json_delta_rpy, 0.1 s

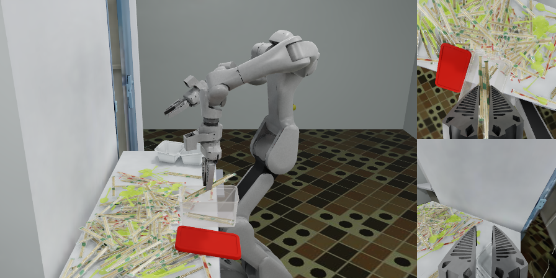R 451 -266 262, 87 11 -47, 13 -99 0, 44. L 467 325 152, 5 0 -100, -4 -100 0, 27. Camera 962 1683 860, -32 -88 -34, -94 35 0

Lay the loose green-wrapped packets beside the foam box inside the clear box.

{"right": {"grip": 0.38}, "left": {"position": {"x": 0.7, "y": -0.8, "z": -14.3}, "grip": 0.13}}
